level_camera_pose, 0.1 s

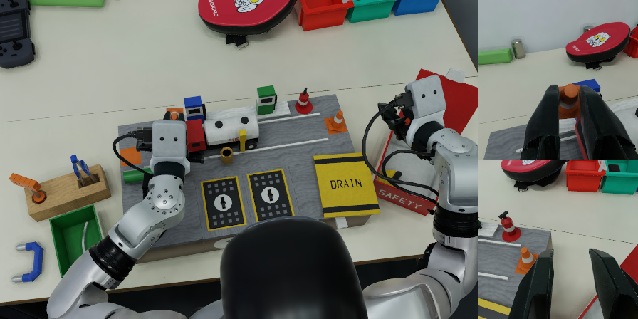R 266 659 461, -31 42 86, 94 0 34, 28. L -111 653 428, -1 9 100, 100 10 0, 14. Camera 849, 0 88 47, 100 0 0
R566665365469542586594500534028 L472663357499509600600510500014

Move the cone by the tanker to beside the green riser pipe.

R566665365469542586594500534029 L464664356498501600599511502000
